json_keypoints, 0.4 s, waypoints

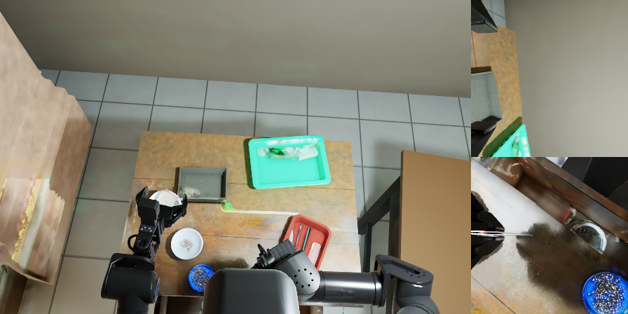R 264 -80 65, -1 0 -100, 83 56 -1, 6. L 462 233 197, 95 -13 -29, -14 -99 0, 107. Camera 26 25 1342, 43 1 -90, 6 -100 1
{"right": {"points": [265.0, -80.4, 185.4, 253.0, -87.2, 65.5, 274.4, -72.7, 65.3]}, "left": {"points": [348.8, 249.2, 231.5, 453.5, 170.1, 196.6, 471.5, 296.2, 196.9]}}

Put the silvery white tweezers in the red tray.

{"right": {"points": [309.0, -160.5, 183.7, 303.8, -168.8, 63.7, 313.8, -151.5, 63.8]}}
